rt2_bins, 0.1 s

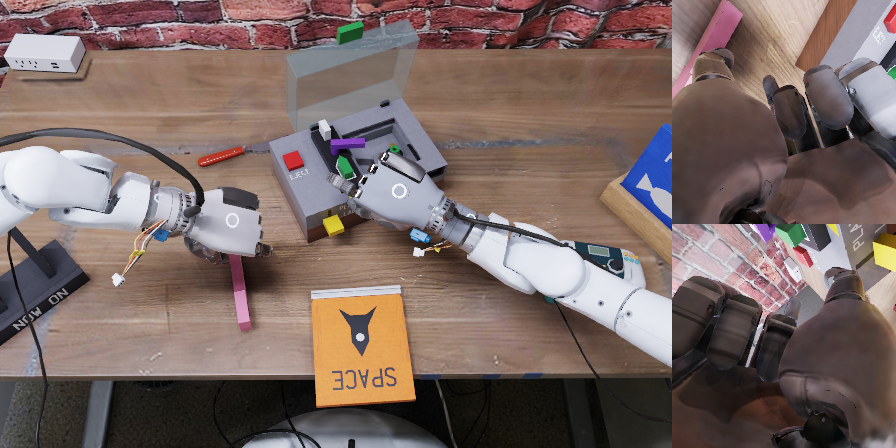R 568 2 136, 66 43 -61, -35 -55 -76, 33, tips -61 -143 234, -58 -185 235, -28 -145 134, -8 -148 133, 10 -153 129. L 487 169 79, 41 9 -91, 28 -96 3, 37, tips -70 143 219, -69 189 220, -32 146 134, -10 144 129, 6 152 117. Camera 40 13 880, 53 1 -85, 1 -100 0

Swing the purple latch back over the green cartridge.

0 123 127 125 144 142 116 158 128 128 128 128 128 128 128 128 128 128 128 128 128 128 128 142 117 137 131 124 138 148 128 128 128 128 128 128 128 128 128 128 128 128 128 128 128
